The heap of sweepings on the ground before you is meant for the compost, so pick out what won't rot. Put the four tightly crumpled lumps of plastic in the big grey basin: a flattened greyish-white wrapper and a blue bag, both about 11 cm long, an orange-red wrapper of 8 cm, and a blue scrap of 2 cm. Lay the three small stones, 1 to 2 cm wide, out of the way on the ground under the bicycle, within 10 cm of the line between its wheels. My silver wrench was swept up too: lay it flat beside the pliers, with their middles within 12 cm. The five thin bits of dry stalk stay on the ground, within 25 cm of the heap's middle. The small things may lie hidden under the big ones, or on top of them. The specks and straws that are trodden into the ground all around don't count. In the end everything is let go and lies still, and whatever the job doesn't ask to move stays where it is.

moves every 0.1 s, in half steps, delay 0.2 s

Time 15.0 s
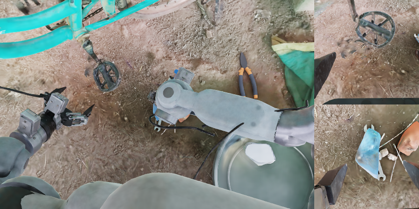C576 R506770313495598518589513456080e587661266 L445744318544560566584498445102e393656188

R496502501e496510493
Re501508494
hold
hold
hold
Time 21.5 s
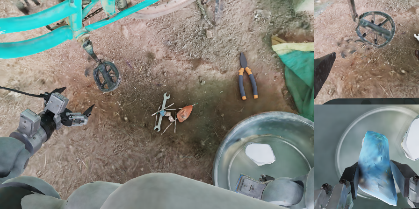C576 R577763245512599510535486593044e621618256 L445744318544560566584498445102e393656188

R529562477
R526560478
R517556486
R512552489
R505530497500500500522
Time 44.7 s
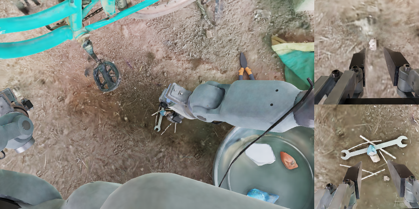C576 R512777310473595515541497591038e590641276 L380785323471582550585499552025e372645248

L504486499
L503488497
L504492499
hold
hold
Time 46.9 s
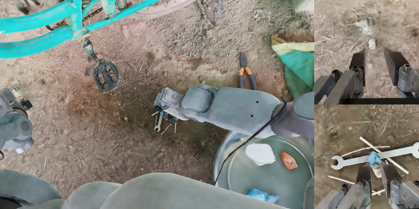C576 R508793312471595513535498594014e583656272 L381782323471582550585499552025e371642249

R496498501500500502487
R495474497
R498452500
R499416506
R499392502
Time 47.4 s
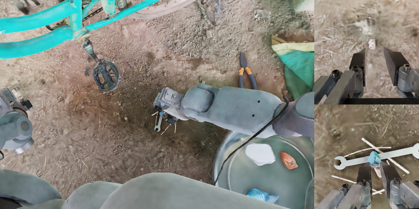C576 R508788312471595513535498594014e586653272 L381782323471582550585499552025e371642249

R496424501e536464498
R494472499e515494494
R497500495
hold
hold
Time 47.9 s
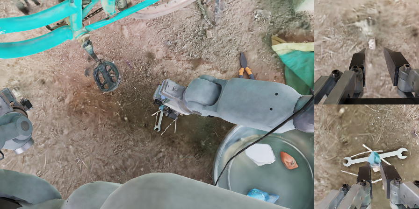C576 R507775312471595513535498594014e593646272 L381782323471582550585499552025e371642249

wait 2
R523490486501500494490
R547478473500500490490
R555472464500500490490
R553470463500500490490
R551472461497500488490e522446505
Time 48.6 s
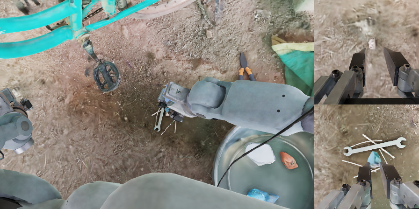C576 R514772309476596513535496594014e596643272 L381782323471582550585499552025e371642249

R551470463497500488490e515438513
R554470469499498488490
R557472462499498488490
R555474462500500490490
R552472461498500490490e510440506
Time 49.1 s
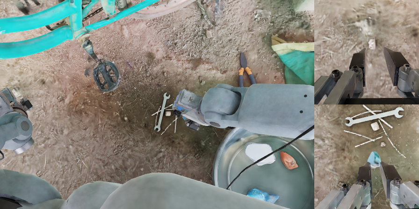C576 R529765300487598512535493593014e603631271 L381782323471582550585499552025e371642249

R555474462497500488490e501432512 L526500490499494496500
R558474468499498488490 L555498479496488493500
R559480462499500488490 L578500473496488491500
R558482460499500488490e506454499 L581498477496488491500
R556486458497500488490e496450507 L578498475495488489500
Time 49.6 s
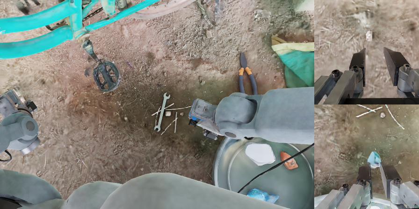C576 R543759292497599511535490593014e607619270 L388782319470583546582498558025e372644248

R561488463499498488490 L577498476495486489500
R561494461499500488490 L577498476496486491500e514536480
R560496459497500488490e497466503 L579498477495488489500e515540478
R560498459497500488490e486462509 L577498476495488489500
R564498465499500488490 L572498475496486491500
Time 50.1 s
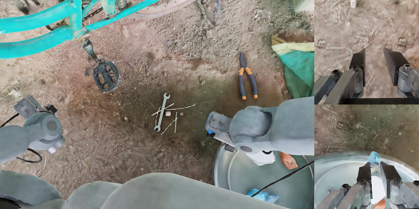C576 R556756283506599510535488593014e609612269 L404782313471587539574495567025e375651246

R563500461497500488490 L577498476496486491500
R563500461497500488490e489476507 L577498476496488491500
R563502463499500488490e479474515 L577498478495488489500
R563502463499500488490 L577498478495488489500e532550472
R561510461497500488490 L577498480496488491500e538556469
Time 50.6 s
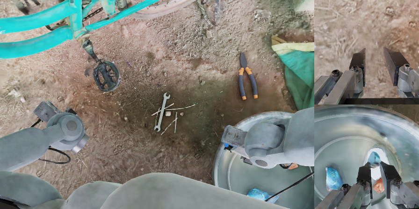C576 R573756273517598509533486593014e607606270 L423781305474591531564493576025e380661242

R559518462499500488490e479504515 L577500480496486491500
R557528462498500492490e476510520 L575498488496486491500
R555534464499500494490 L579498494496488491500
R553544471 L579498496496488491500e550552486
R545552471 L579500496496486491500e556554483
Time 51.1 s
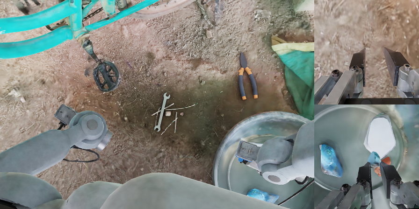C576 R587761265524597508532484593014e604607272 L442781300477595523554492584025e390673238

R542558476e499546502 L576500501496486491500
R538560479e496550501 L573500505496486491500
R537562483 L574502509496486491500
R535562482 L574502509496488491500e568546494
R533560482 L573502514496488493500e574546493
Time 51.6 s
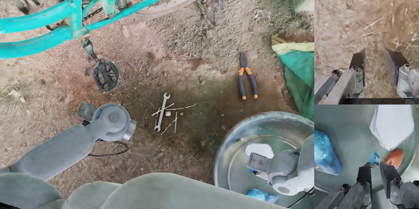C576 R595775259524597508532484593014e605618271 L461781299483597516542492590025e403685238

R527558485 L573502514494486491500
R522552491 L572502520496486491500
R519548492e508544484 L571502522496486493500
R509528496500500500514e509526486 L571504520494486493500e578530508
R504510499500500500514 L571502524494486491500e580528508
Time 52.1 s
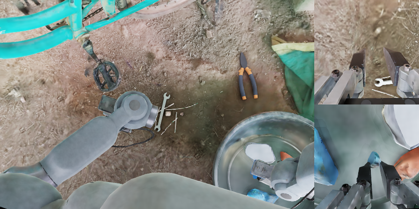C576 R601788256525597508532484593014e606629269 L479781302488599511531494595025e419694239

R501502504500500500512 L571504522494486491500
L569502525496486493500
R494472499 L569502521496486493500
R485442495 L564502520494488493500
R487448497 L542504515497492495500
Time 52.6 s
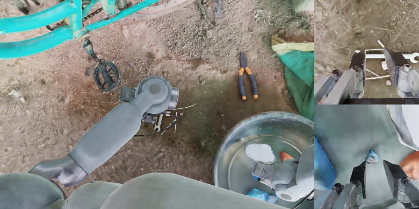C576 R601788255525597508532484593026e607629268 L497781307495600505519496598025e435698243

R490446492 L542502515497492495500
R492436494 L551504515497490495500
R491444496 L549500515497492495500
R491444496 L522502507
R494440493 L503502503
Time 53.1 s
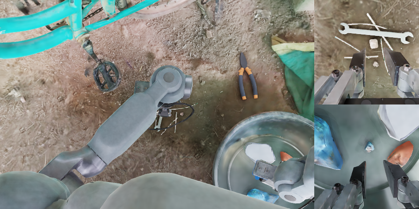C576 R599775255525597508532484593026e609619268 L508782310499600502512498599025e444699247

R495442497 Le491498514
R497466497 Le489496515
R497472497e486472509 L497500505
R499472496e482470512
R498470499
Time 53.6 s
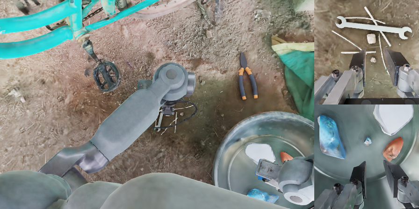C576 R597763254525597508533484593026e610608268 L510782311499600501511499599025e445699249

R500476498
R498480499
R500484498
R500486498
R502486500 Le490498511
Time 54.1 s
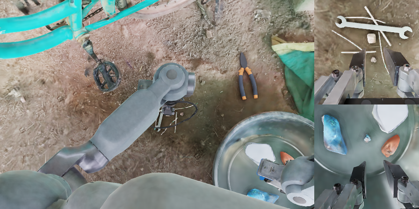C576 R596757254525597508532484593026e608602269 L510782311500600501511499599025e445699250

R501484498 Le490498511
R501488498e491486504
R501494498e491494506
hold
hold
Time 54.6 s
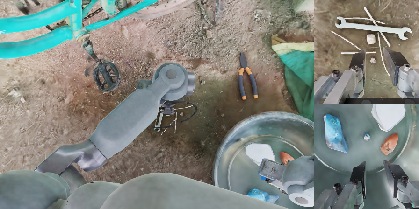C576 R596755254525597508533484593026e607599269 L510782311499600501511499599025e444699251

hold
hold
hold
hold
hold
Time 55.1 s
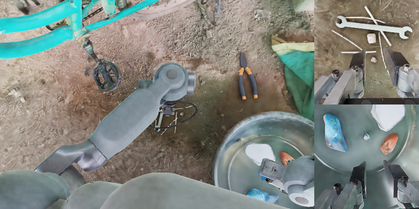C576 R596755254525597508533484593026e607599269 L510782311500600501511499599025e445699250

L501522498500496500500
L503542495
L503554487498494500500
L502552489
L500550492
L499548494
L499534494
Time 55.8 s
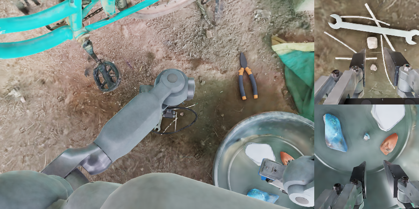C576 R596755254525597508533484593026e607599269 L511792311500600502507498600025e447700248

L501520494
L503508497500500500475
L503502497500500500475
L501500498500500498484
L501500498500500498486
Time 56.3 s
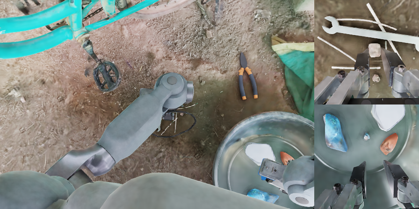C576 R596755254525597508533484593026e607599269 L510798310499600502507498600015e449700248

L501500498500500500486
L500500500500500500486e496498507
L502476500
L499452502
L503416503
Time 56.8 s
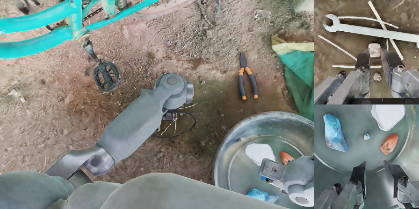C576 R596755254525597508533484593026e607599269 L510797310499600501507499600015e448700248

L505392503
L508426508
L510470508
hold
hold
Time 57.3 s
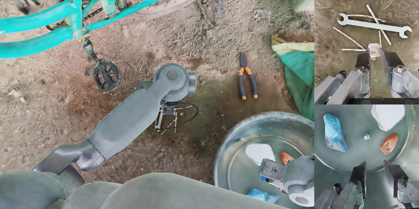C576 R596755254525597508533484593026e607599269 L511780311500600502507498600015e442699251

hold
L473500490501504504490
L445500484502508508490
L429502480502510510490
L433500479504510509490
L435498478504512509490
L435498478504512507490
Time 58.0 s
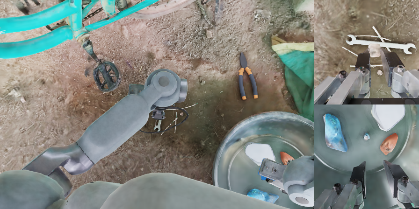C576 R596755254525597508533484593026e607599269 L498781307493600504513497599015e433697248

L434498481504510507490e460492460
L435500478504510507490e471496447
L437500476502510508490
L432498481504510509490
L431498487506510509490e468488452
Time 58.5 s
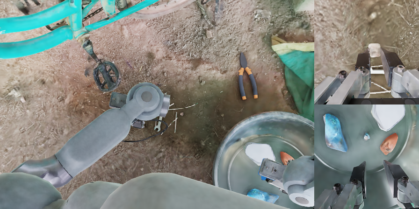C576 R596755254525597508533484593026e607599269 L481781302486599508523496597015e422695240

L433500485504510507490e475490444
L433502485502508508490
L429502494504510509490
R475500514501510504500 L428502500506510509490
R447500529503522505500 L430504498504510507490e468480467
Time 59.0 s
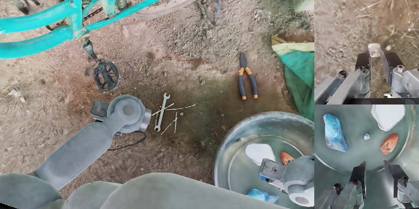C576 R596755254525597508533484593026e607599269 L462781300479597514533494594015e413691231

R434502544506524507500 L431504502504510507490e472482468
R434504544506524509500 L429504504504508509490
R436502544506526507500 L429506511504510509490
R436502544506526507500e490514511 L430506516504510509490
R432502543504524509500e488514511 L428508517502510510490
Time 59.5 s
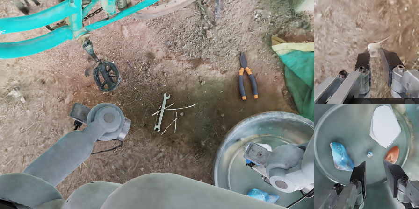C576 R584755261521598505551484585026e607601269 L446782301474595519541493591015e404685227

R434502544506524509500 L430510518502510510490
R436502544506524507500 L429512523504510509490
R434502542504524507500 L432512524504508509490
R434502544506526507500 L430512527502508510490
R435502546506526507500 L435512530502510510490
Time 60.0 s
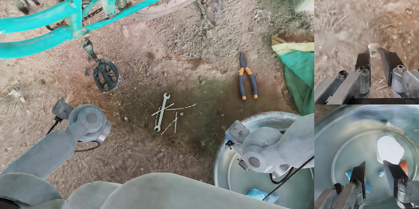C576 R568755269516599504570486570026e605605271 L429783306469592525550493586015e396679227

R434502542504524509500 L434512532504510509490
R434500544506524509500e505542497 L434512532504510509490
R438504543506526507500e507550496 L431512531502508510490
R435506538504528507500 L432512532502508510490e493492504
R436510544506526507500 L432512534504510509490e495494503
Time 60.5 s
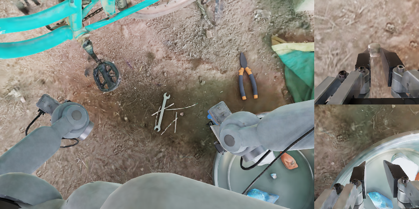C576 R552755279511599505585488552026e603612273 L414786314464588531558495581015e391675230

R436514544506526507500e492558500 L432512532504508509490
R439522539504526507500e495570495 L431514529502508510490
R439526537504528509500 L434512534504510509490
R441530538504526509496 L436516534504510509490
R443534538504526507500 L439520531502508510490
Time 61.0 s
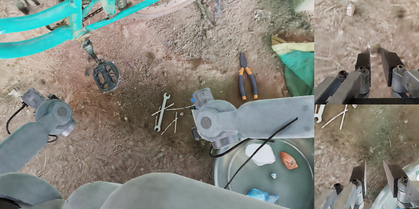C576 R536759288506600506595492530026e601626274 L398789323461584538565497576015e389673232

R447538537504528507500e481580488 L449530526501504506490
R447538535504526507500e483588479 L457538527
R448542531504528507500 L474532512
R447540535504528507500 L490520502
R448540533504528507500 L502510500498500500514
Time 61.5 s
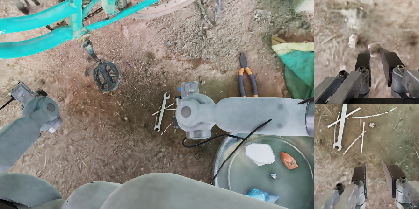C576 R520768298500600510600499504023e594644272 L385795331459581541569498572015e390674236

R451540536503528505500e465576475 L504504499500500500514
R448540533503526505500e464582469 L502502500500500498512
R448542531502528508500 L501504498
R470526519501518506500 L507478494e495494487
R494510508500506502500 L510458491
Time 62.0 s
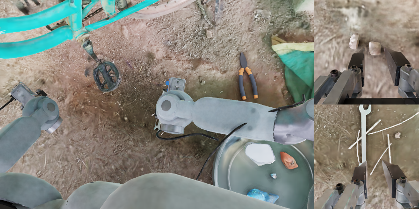C576 R506777306497599513598505481023e586659269 L385797330459582541569499572027e390674236

R505502503e504520483 L515452492
R504502501e506522480 L512472497
R503504497 L509478496
R504502499 L507478494
R505500503 L507476496
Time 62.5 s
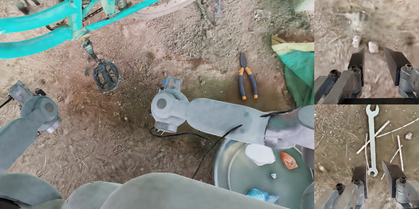C576 R505779306496599513598507479023e584664266 L387789328459582541569499572027e387671233

Re502518483 L508480498
Re502522481 L505484497
R499502496 L504486499
L503488497
L503486497
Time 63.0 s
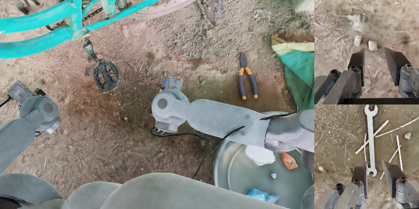C576 R505779306496599513598507479023e584666264 L388784328459581541569499572027e385669232

L503488497
Re501516485 L504492499
Re501514487
hold
hold
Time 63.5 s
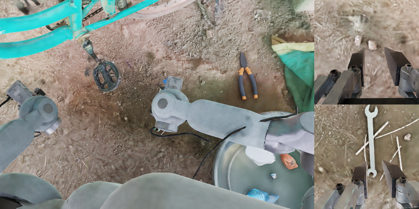C576 R506779307496599514598506479023e584667263 L389782327459582541569499572027e384667232

hold
hold
hold
hold
hold
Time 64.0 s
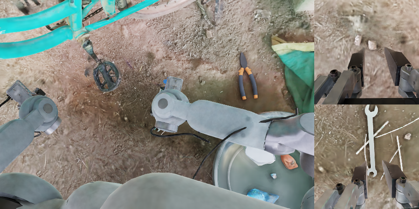C576 R505779307496599514598507479023e583668263 L389782327459582541569498572027e384667232

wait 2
R499520504
R498542509
R496552509500500500495
R497552507500500498495e471534482
R500548508e472534478
R497548503
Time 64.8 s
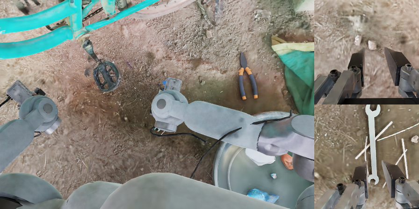C576 R505787309497599514598506480020e580671262 L389782327459582541569498572027e384667232

R497532507
R499518504
R499508502500500500482
R498504499500500500482e498510490
R496500499500500500487e500508492
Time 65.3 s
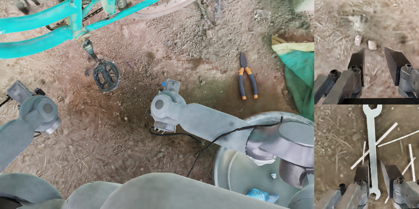C576 R505794310497599514598506479014e575675259 L389782327459582541569498572027e384667232

R497500497499500502487
R499500496500500502487
R500476498
R498452499
R493414506
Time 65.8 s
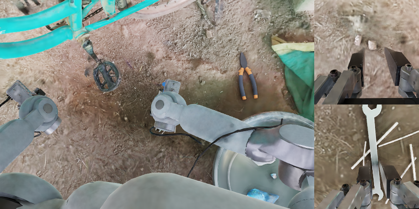C576 R506794309497599513598506479014e577675258 L389782327459582541569498572027e384667232

R492390508e538486497
R489424507e523496493
R484468504
R495496497
hold
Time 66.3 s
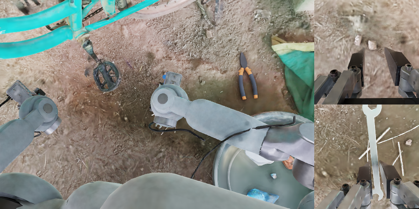C576 R505777310497599514597506479014e583673258 L389782327459582541569498572027e384667232

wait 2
R524500513498496500490 L526500488496506501500
R549502525498492500490 L551500474494514499500
R571502539500492498490 L570500467491520498500
R568502537500492498490 L567500464491520498500
R564502534500492500490e529486493 L570498467491520498500
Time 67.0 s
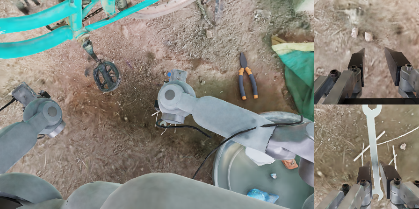C576 R512778313496599512598506484014e587671258 L396782323462583541574501567027e384667231

R565502534500492500490e529486493 L569500463491520498500
R565502534500492500490 L570498467491520498500
R564502536500492498490 L568500466491520498500e506508488
R568502535500492498490 L568498468493518497500e509510488
R567504533500492498490 L569500463491518498500
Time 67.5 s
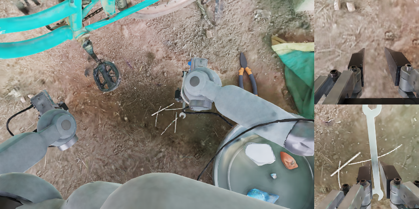C576 R527778320494599511599507492014e594666258 L413781315470586540585505553027e383666230

R570504535500492498490 L572500465491520498500
R567504533500492500490e516458523 L573498469491518496500
R570506535500492500490e513454528 L573498471491518496500
R576506536499490496490 L574498474493520497500
R574512534499490496490 L577500476493520497500
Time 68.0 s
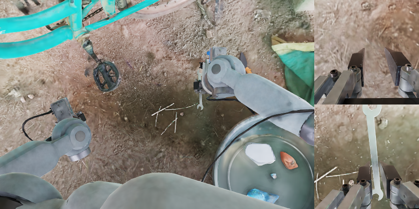C576 R542779328492599510600508500014e598660261 L429781307477590537592507539027e385669230

R567516533500492498490 L577500476491518498500e526528496
R565522532500492498490e484474528 L576498484491518498500e529532499
R563524532498492499490e477474534 L579500486491518496500
R567526533499492496490 L576498492493518497500
R567532532499492496490 L579500494493518497500
